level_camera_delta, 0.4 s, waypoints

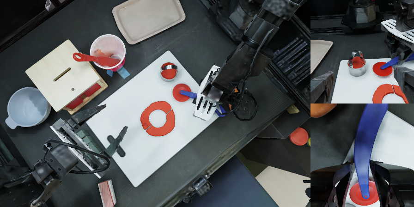R 146 672 109, 0 100 0, -39 0 -92, 23. L -95 492 31, 70 14 69, 70 5 -72, 62. Camera 693, 0 99 13, 100 0 0

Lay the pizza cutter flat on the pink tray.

R500407502500500499477 L500500500500500500500
